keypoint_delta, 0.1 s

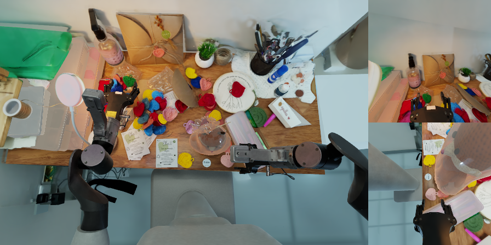R 176 705 36, -48 87 2, 5 0 100, 55. L -201 635 267, 12 29 95, 99 0 -12, 71. Camera 756, -1 98 22, 100 1 0

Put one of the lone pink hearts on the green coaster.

R498500500500500504499500495
